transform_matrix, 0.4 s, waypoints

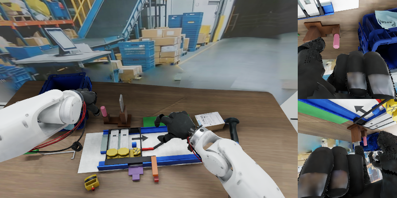R 438 -59 145, 5 74 -67, -96 -16 -24, 35, tips -19 -118 192, -14 -170 192, -19 -128 102, 4 -122 105, 16 -120 95. L 540 215 166, 12 -31 -94, 89 46 -4, 47, tips -27 105 196, -27 168 200, -21 118 118, -1 113 120, 10 115 110. Camera 85 -14 684, 70 -1 -71, -2 -100 -1
right matrix: 0.283 -0.958 0.045 0.438 -0.650 -0.157 0.744 -0.059 -0.705 -0.240 -0.667 0.145; gripper: 0.035; thumb: -0.019 -0.118 0.192; index: -0.014 -0.170 0.192; middle: -0.019 -0.128 0.102; ring: 0.004 -0.122 0.105; little: 0.016 -0.120 0.095
left matrix: -0.441 0.890 0.119 0.540 0.835 0.455 -0.309 0.215 -0.330 -0.037 -0.943 0.166; gripper: 0.047; thumb: -0.027 0.105 0.196; index: -0.027 0.168 0.200; middle: -0.021 0.118 0.118; ring: -0.001 0.113 0.120; little: 0.010 0.115 0.110

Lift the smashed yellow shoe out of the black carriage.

right gripper: 0.037; thumb: -0.018 -0.118 0.192; index: -0.014 -0.169 0.192
left matrix: -0.203 0.978 -0.049 0.453 0.952 0.186 -0.241 0.103 -0.227 -0.095 -0.969 0.119; gripper: 0.045; thumb: -0.026 0.106 0.196
